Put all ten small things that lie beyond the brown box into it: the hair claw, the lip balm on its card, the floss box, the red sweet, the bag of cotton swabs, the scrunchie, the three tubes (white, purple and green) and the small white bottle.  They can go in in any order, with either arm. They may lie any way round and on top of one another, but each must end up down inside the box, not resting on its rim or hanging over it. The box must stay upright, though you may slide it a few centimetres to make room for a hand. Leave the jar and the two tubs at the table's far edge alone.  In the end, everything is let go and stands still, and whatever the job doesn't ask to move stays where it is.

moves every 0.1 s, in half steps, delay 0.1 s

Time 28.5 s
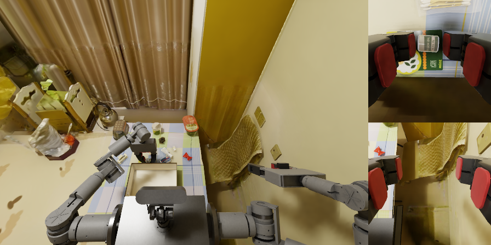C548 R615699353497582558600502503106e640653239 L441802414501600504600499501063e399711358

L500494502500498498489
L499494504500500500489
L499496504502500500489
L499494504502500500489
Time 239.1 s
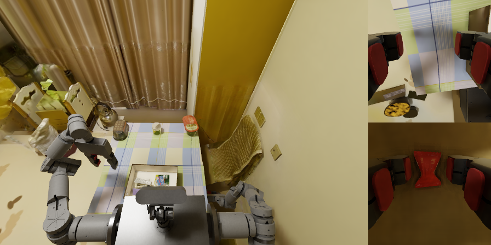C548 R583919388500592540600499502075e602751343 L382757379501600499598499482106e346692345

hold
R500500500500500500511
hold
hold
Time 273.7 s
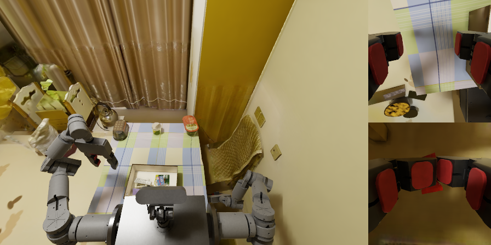C548 R586895377495593535599500513000e613729354 L382757379501600499598499482106e346692345

R511392505498494500506
R506394499498494500500
R504394507500496500500
R500500500
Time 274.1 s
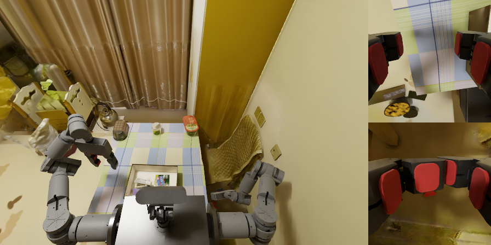C548 R587875376494594533598501518001e620713359 L382757379501600499598499482106e346692345

R500500500
R502476499
R501486502
hold
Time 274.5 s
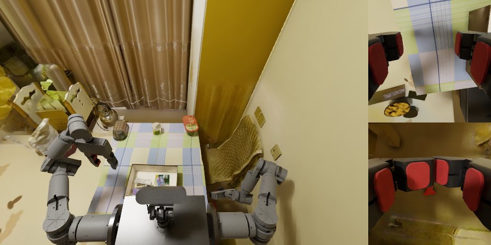C548 R587872378493594534598500518000e621708359 L382757379501600499598499482106e346692345

hold
hold
hold
hold
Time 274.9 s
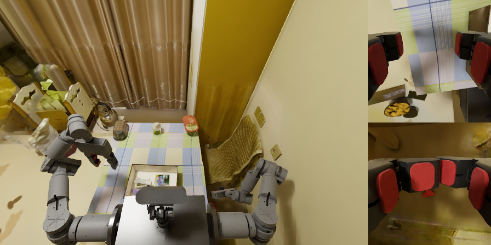C548 R588872377494594534598500518000e621708359 L382757379501600499598499482106e346692345

hold
hold
hold
hold
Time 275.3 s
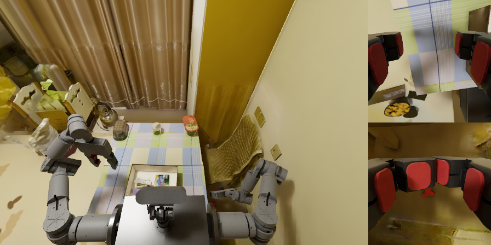C548 R588872377494594534598500518001e621708359 L382757379501600499598499482106e346692345

hold
hold
hold
hold
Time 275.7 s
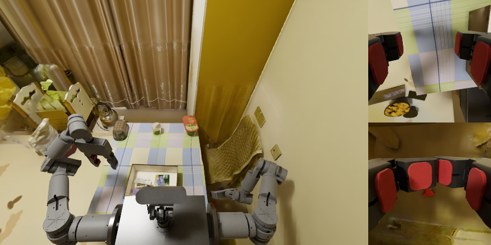C548 R588872377494594534598500518000e621708359 L382757379501600499598499482106e346692345

hold
hold
hold
hold
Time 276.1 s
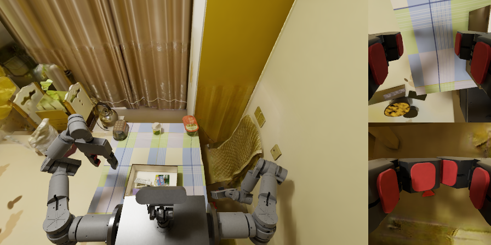C548 R588872377494594534598500518001e621708359 L382757379501600499598499482106e346692345

hold
hold
hold
hold
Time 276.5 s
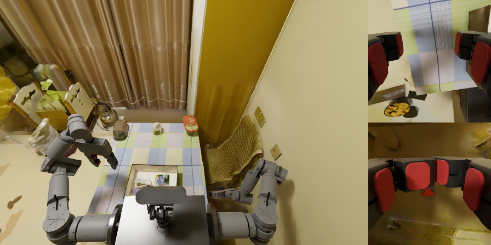C548 R588872377494594534598500518001e621708359 L382757379501600499598499482106e346692345

hold
hold
hold
hold
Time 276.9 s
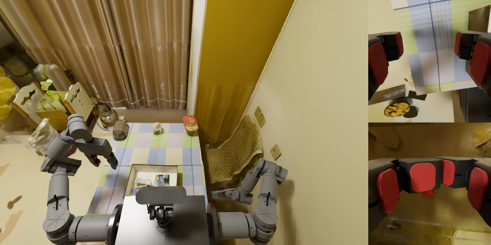C548 R588872377494594534598500518001e621708359 L382757379501600499598499482106e346692345

hold
hold
hold
hold
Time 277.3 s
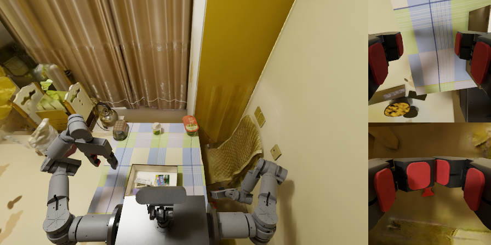C548 R588872377494594534598500518001e621708359 L382757379501600499598499482106e346692345

hold
hold
hold
hold
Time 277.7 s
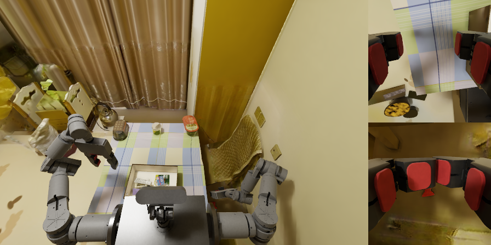C548 R588872377494594534598500518000e621708359 L382757379501600499598499482106e346692345

hold
hold
hold
hold
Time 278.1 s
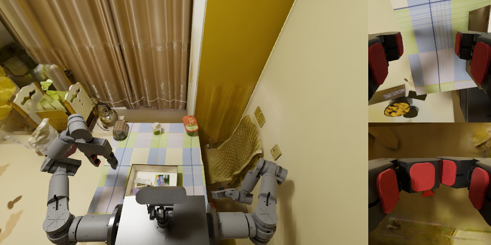C548 R588872377494594534598500518001e621708359 L382757379501600499598499482106e346692345

hold
hold
hold
hold
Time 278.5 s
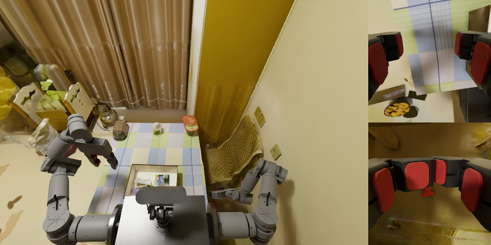C548 R588872377494594534598500518001e621708359 L382757379501600499598499482106e346692345

hold
hold
hold
hold
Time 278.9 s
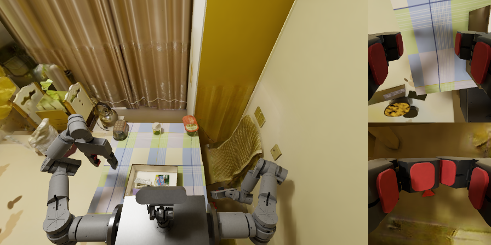C548 R588872377494594534598500517001e621708359 L382757379501600499598499482106e346692345

hold
hold
hold
hold
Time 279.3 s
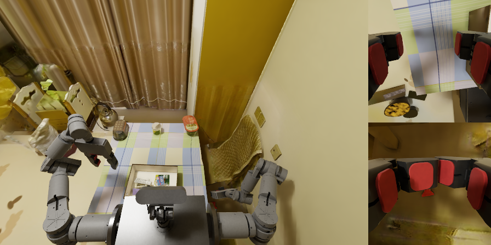C548 R588872377494594534598500517001e621708359 L382757379501600499598499482106e346692345

hold
hold
hold
hold
hold
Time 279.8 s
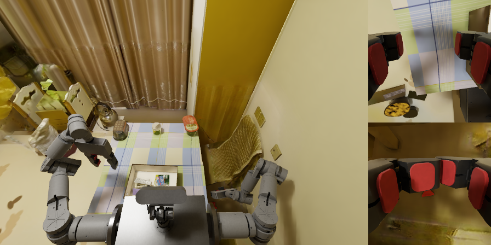C548 R588872377494594534598500517001e621708359 L382757379501600499598499482106e346692345

hold
hold
hold
hold
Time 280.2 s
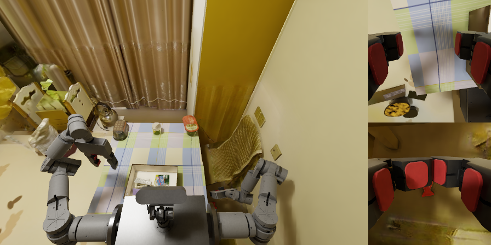C548 R588872377494594534598500518001e621708359 L382757379501600499598499482106e346692345

hold
hold
hold
hold
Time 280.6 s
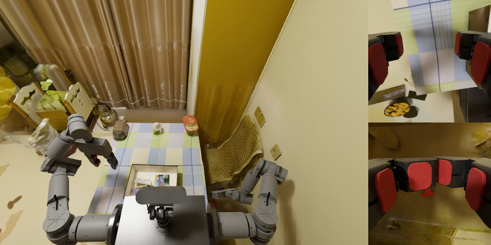C548 R588872377494594534598500518000e621708359 L382757379501600499598499482106e346692345

hold
hold
hold
hold
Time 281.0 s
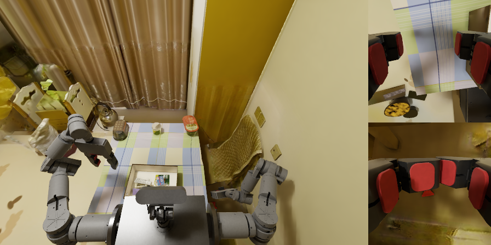C548 R588872377494594534598500517001e621708359 L382757379501600499598499482106e346692345

hold
hold
hold
hold
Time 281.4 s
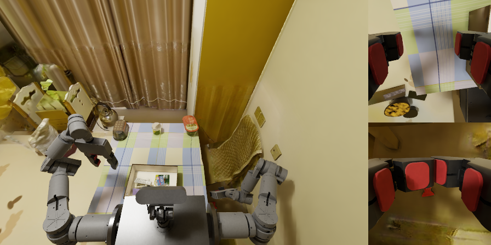C548 R588872377494594534598500518000e621708359 L382757379501600499598499482106e346692345

hold
hold
hold
hold
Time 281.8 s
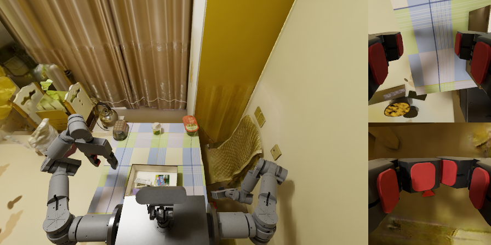C548 R588872377494594534598500518001e621708359 L382757379501600499598499482106e346692345

hold
hold
hold
hold
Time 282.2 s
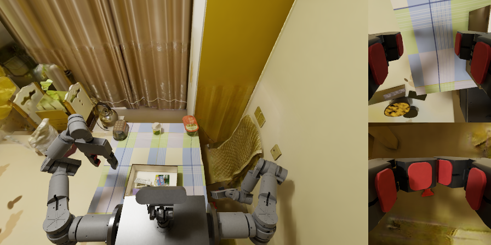C548 R588872377494594534598500518001e621708359 L382757379501600499598499482106e346692345

hold
hold
hold
hold
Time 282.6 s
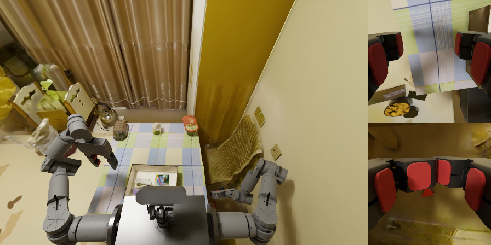C548 R588872377494594534598500517000e621708359 L382757379501600499598499482106e346692345

hold
hold
hold
hold
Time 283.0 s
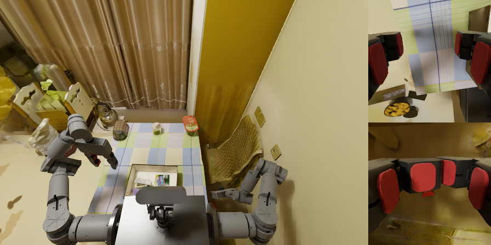C548 R588872377494594534598500518001e621708359 L382757379501600499598499482106e346692345

hold
hold
hold
hold
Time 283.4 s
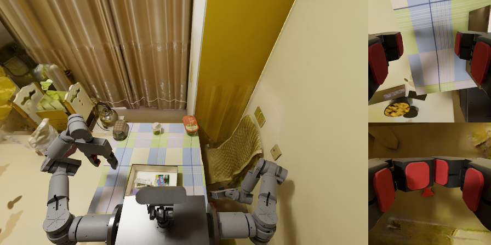C548 R588872377494594534598500517001e621708359 L382757379501600499598499482106e346692345

hold
hold
hold
hold
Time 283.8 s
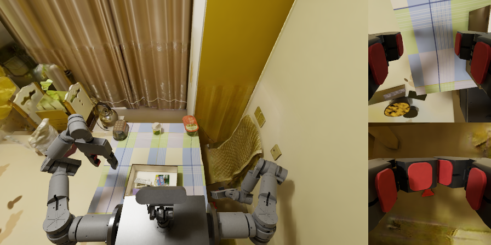C548 R588872377494594534598500518000e621708359 L382757379501600499598499482106e346692345

hold
hold
hold
hold
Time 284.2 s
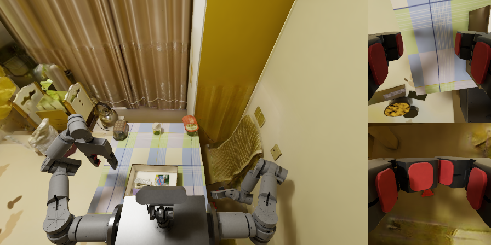C548 R588872377494594534598500517001e621708359 L382757379501600499598499482106e346692345

hold
hold
hold
hold
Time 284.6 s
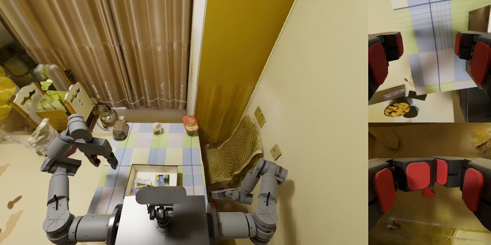C548 R588872377494594534598500518001e621708359 L382757379501600499598499482106e346692345

hold
hold
hold
hold
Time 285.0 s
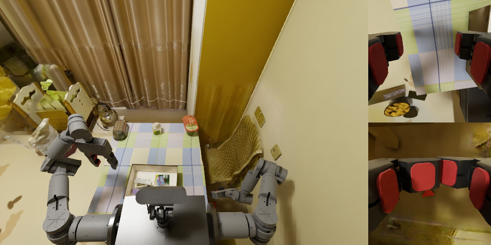C548 R588872377494594534598500518001e621708359 L382757379501600499598499482106e346692345

hold
hold
hold
hold
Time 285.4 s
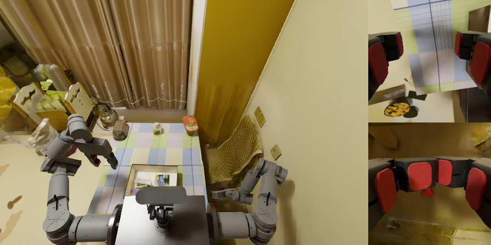C548 R588872377494594534598500517001e621708359 L382757379501600499598499482106e346692345

hold
hold
hold
hold
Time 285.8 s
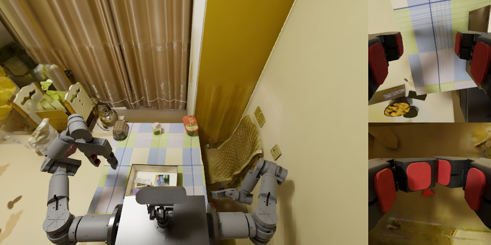C548 R588872377494594534598500517000e621708359 L382757379501600499598499482106e346692345

hold
R499514494496498499540
R500528490494498499540
R500552482488496497540
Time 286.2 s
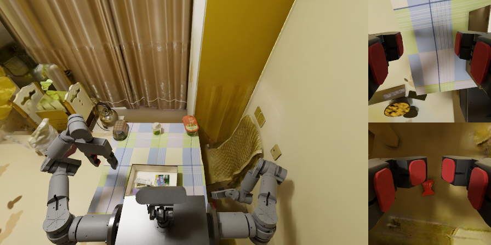C548 R588875376494595532598500519046e620710359 L382757379501600499598499482106e346692345

R500572473483494496540
R501582469483492496540
R498584467483492496532
R501584469483494496522
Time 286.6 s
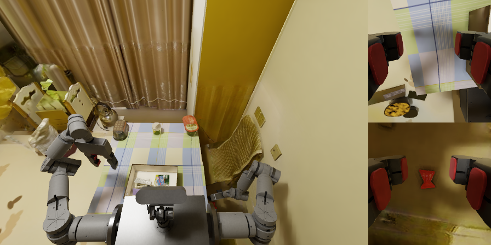C548 R588889371495598521597499523094e615717359 L382757379501600499598499482106e346692345

R500584465481494495506
R502572474484494496500
R497564470486494499500
R499544479490496498500
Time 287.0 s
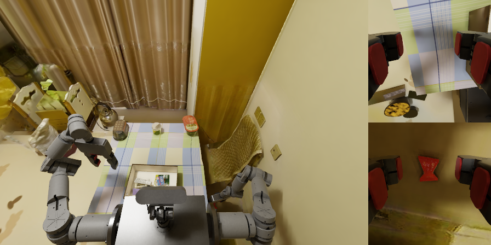C548 R589908365498600508596500528106e608728357 L382757379501600499598499482106e346692345

R502526490494498499500
R499512494
R499504496
hold
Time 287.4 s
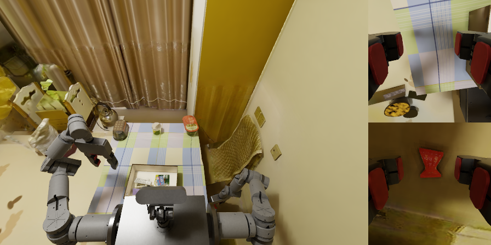C548 R588911363498600505596501529106e606733355 L382757379501600499598499482106e346692345

hold
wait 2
R502510500
R501520502498500500500
R500524502496500499500
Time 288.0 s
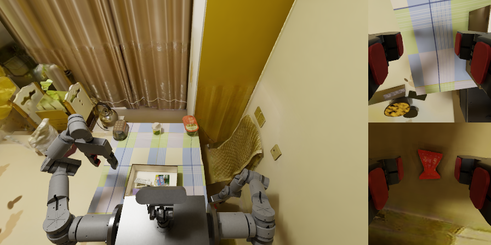C548 R589912364498600505596500529106e606734354 L382757379501600499598499482106e346692345

R499526498494500499500
R500522498
R499520498
R500516500499500498500
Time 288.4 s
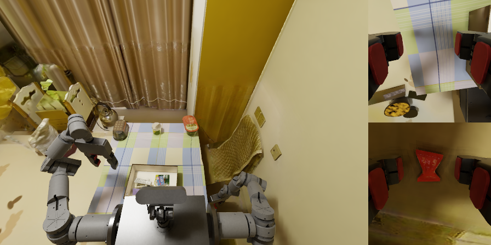C548 R589917364499600502596500529106e604739352 L382757379501600499598499482106e346692345

R500512500
R498508500
R500504502498500500500
R499502498
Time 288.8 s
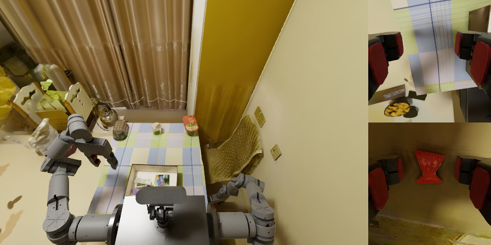C548 R589920364500600501596500529106e601741351 L382757379501600499598499482106e346692345

hold
hold
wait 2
R502502499500500500495
R502502500500500500495
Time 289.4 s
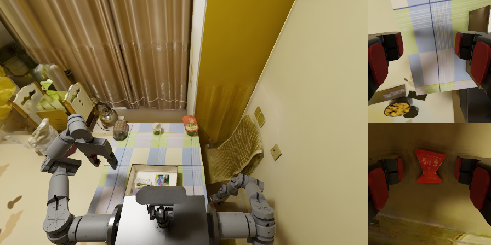C548 R589920364500600501596500529102e601742351 L382757379501600499598499482106e346692345

R503502503500500500495
R504502501500500500495
R502502500500500500495
R502504500500500500495
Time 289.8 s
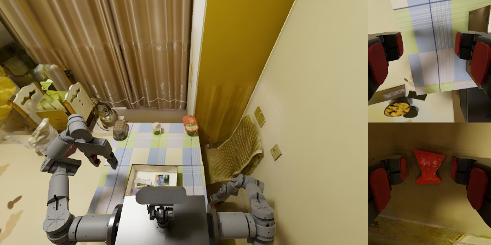C548 R589920364500600501596500529084e601742350 L382757379501600499598499482106e346692345

R500502500500500500495
R500502500500500500495
R500502500500500500495
R500502498500500500495
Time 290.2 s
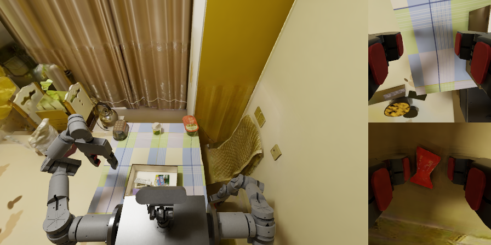C548 R589921364500600501596500529037e601743350 L382757379501600499598499482106e346692345

R500500500500500500495
R500500500500500500495
R500502500500500500495
R502502500500500500495
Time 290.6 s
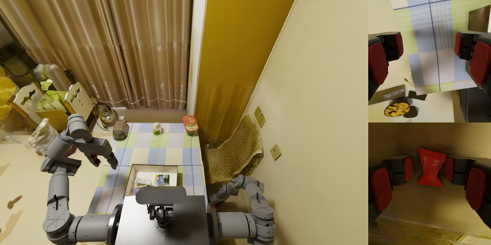C548 R589921364500600501596500529042e601743350 L382757379501600499598499482106e346692345

R500500500500500500495
R500500500500500500495
R500500500500500500495
R500500502500500500495
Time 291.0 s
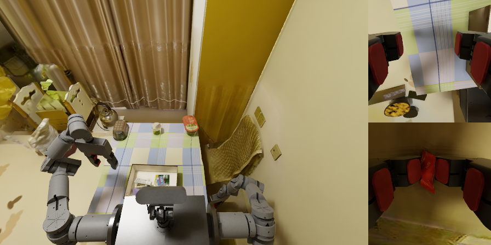C548 R589921364500600501596500529011e601743350 L382757379501600499598499482106e346692345

R500500502500500500496
hold
hold
R500500500500500500507
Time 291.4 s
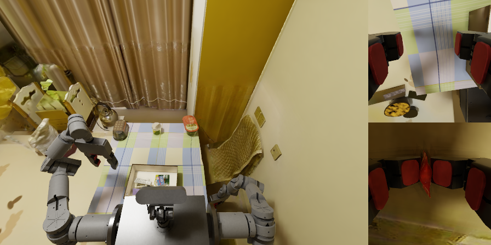C548 R589921364500600501596500529002e601743350 L382757379501600499598499482106e346692345

hold
R500494500
R500488502502500500500
R500478502503500503500
R499468504503500503500
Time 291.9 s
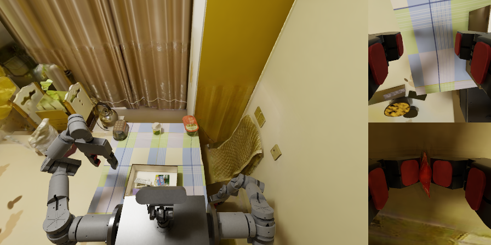C548 R589920363499600501596500528002e602741351 L382757379501600499598499482106e346692345

R502470507504500501500
R502476507
R499488506
R501496504
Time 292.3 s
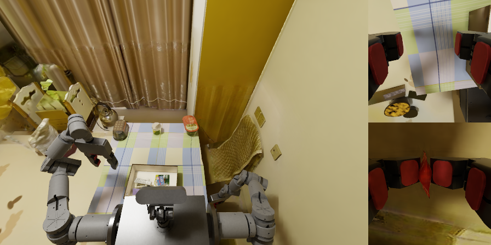C548 R589914364498600503596501528002e605736354 L382757379501600499598499482106e346692345

hold
hold
hold
hold
R500496500502500500514
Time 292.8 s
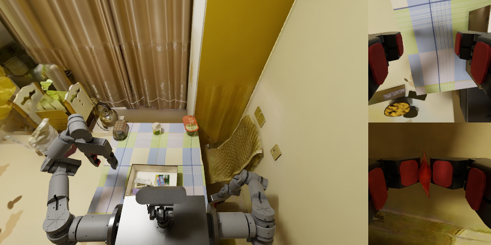C548 R589914364498600503596501528002e605735354 L382757379501600499598499482106e346692345

R500492502502500500509
R501482506504500501500
R500474508504500501508
R500472508504500501508
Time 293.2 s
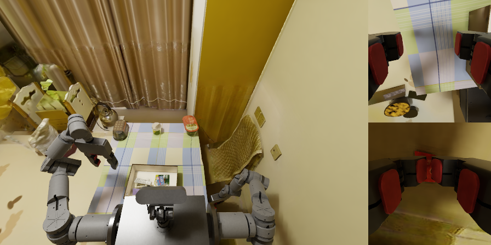C548 R589911365498600505596501528010e607732355 L382757379501600499598499482106e346692345

R500472510506500501507
R501472511504500501507
R501472511504500501507
R500480508504500501508
